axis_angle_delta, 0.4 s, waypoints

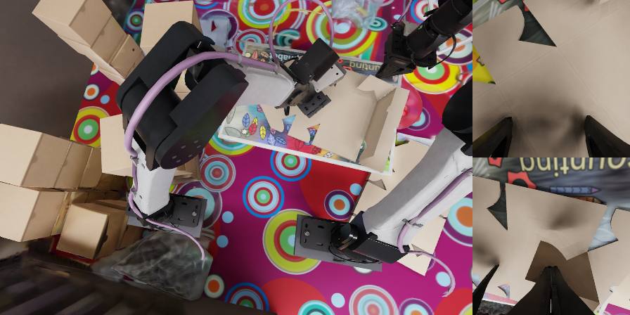R 424 -282 276, -6 16 -98, -10 -98 -16, 0. L 381 -132 211, 39 -45 -80, -75 -66 1, 63. Camera 62 2 756, 19 10 -98, 16 -98 -8

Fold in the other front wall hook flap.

right position: -9.0 -0.3 3.4; rotation: -0.05 -0.42 -0.90 10.1
left position: -0.7 0.7 -0.9; rotation: 0.75 0.66 0.00 2.8
